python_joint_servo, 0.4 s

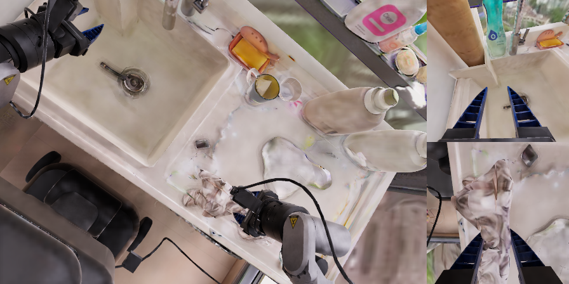R joints -42 -95 47 -103 75 -72 17, 299 -370 64, -7 21 -98, 100 2 -6, 50. L joints -3 10 6 -138 -167 -78 -84, 440 230 110, 82 -9 -56, -14 -99 -4, 46. Camera 245 -72 848, 18 -16 -97, 58 -78 24
right.servo_j([-0.725, -1.662, 0.816, -1.795, 1.310, -1.254, 0.291])
right.gripper.move(0.050)
left.servo_j([-0.060, 0.172, 0.106, -2.412, -2.906, -1.369, -1.473])
left.gripper.move(0.046)

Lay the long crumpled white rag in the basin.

right.servo_j([-0.735, -1.676, 0.807, -1.801, 1.300, -1.263, 0.292])
right.gripper.move(0.008)
